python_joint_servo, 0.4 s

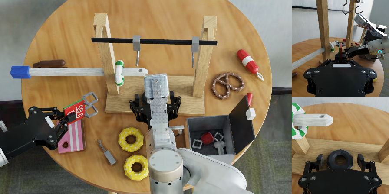R joints 46 10 -81 -68 70 2 -52, 569 11 33, 86 8 -50, 10 -100 1, 69. L joints -34 60 68 -79 -62 -26 -32, 480 175 140, 57 -80 -17, -81 -58 4, 6. Camera 150 3 877, 45 3 -89, 2 -100 -2
right.servo_j([0.796, 0.167, -1.419, -1.187, 1.219, 0.030, -0.904])
right.gripper.move(0.069)
left.servo_j([-0.586, 1.047, 1.183, -1.387, -1.089, -0.462, -0.552])
left.gripper.move(0.006)

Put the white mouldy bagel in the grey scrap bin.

right.servo_j([0.880, 0.269, -1.460, -1.354, 1.217, 0.224, -0.878])
right.gripper.move(0.070)
left.gripper.move(0.000)
